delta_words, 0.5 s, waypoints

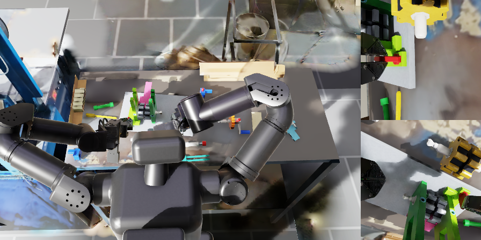R -29 1159 710, -25 82 52, -34 -58 74, 0. L -242 1207 732, 11 70 71, -99 0 16, 10. Camera 1276, 0 85 52, 100 0 0

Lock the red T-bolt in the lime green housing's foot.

R right 0 L left 4 cw 14 close 10
